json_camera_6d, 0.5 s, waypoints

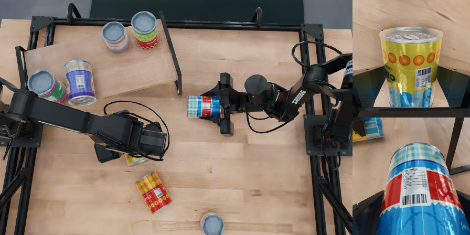R 85 -32 844, -91 7 41, 4 -97 25, 67. L -126 83 816, 0 19 98, -95 31 -6, 67. Camera 846, 0 -24 -97
{"right": {"position": [0.085, -0.032, 0.844], "rotation": [-0.411, -0.246, -0.878, 0.037, -0.967, 0.254], "gripper": 0.067}, "left": {"position": [-0.126, 0.083, 0.816], "rotation": [0.316, 0.932, -0.179, -0.949, 0.310, -0.062], "gripper": 0.067}}

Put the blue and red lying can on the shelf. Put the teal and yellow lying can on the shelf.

{"right": {"position": [0.085, -0.044, 0.796], "rotation": [-0.411, -0.246, -0.878, 0.037, -0.967, 0.254], "gripper": 0.055}, "left": {"position": [-0.126, 0.071, 0.766], "rotation": [0.316, 0.932, -0.178, -0.949, 0.310, -0.064], "gripper": 0.055}}
